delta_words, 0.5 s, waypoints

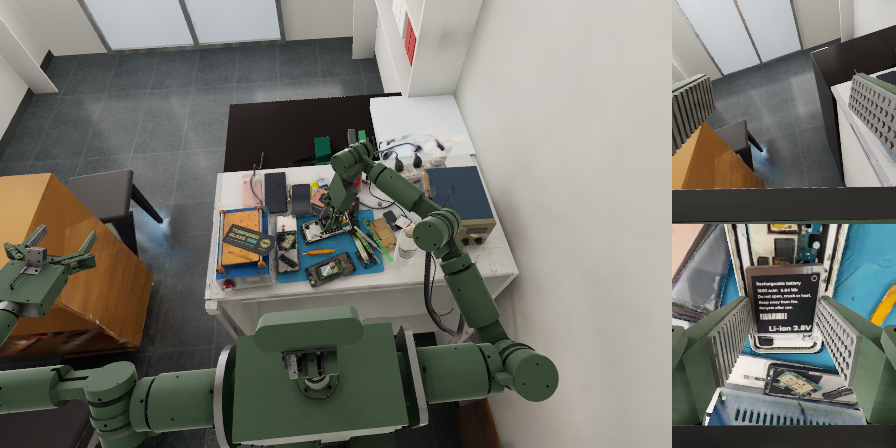R -50 1075 678, -34 94 -6, 31 5 -95, 46. L -583 682 411, -10 35 93, 96 29 -1, 85. Camera 1125, -1 85 53, 100 1 0

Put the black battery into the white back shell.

R left 29 down 6 near 9 tipnear 1 tipleft 1 close 7
